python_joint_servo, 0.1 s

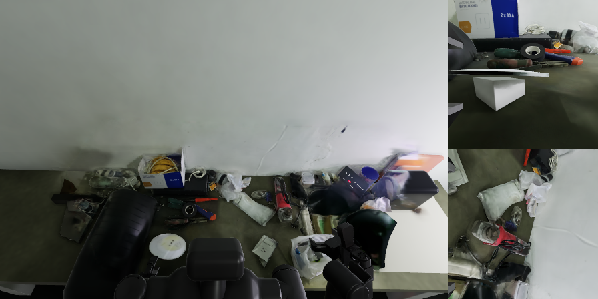R joints 21 -21 -63 -154 10 75 93, 260 -430 270, 76 31 -57, 38 -93 0, 107. L joints 87 28 12 -146 -67 11 10, 178 277 87, 90 -11 -42, -42 1 -91, 60. Camera -118 -17 1206, 67 -1 -74, 1 -100 2
right.servo_j([0.363, -0.359, -1.102, -2.686, 0.167, 1.302, 1.622])
right.gripper.move(0.107)
left.servo_j([1.516, 0.490, 0.213, -2.551, -1.171, 0.191, 0.177])
left.gripper.move(0.060)

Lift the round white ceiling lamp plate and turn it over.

left.servo_j([1.456, 0.577, 0.256, -2.513, -1.104, 0.143, 0.148])
left.gripper.move(0.046)
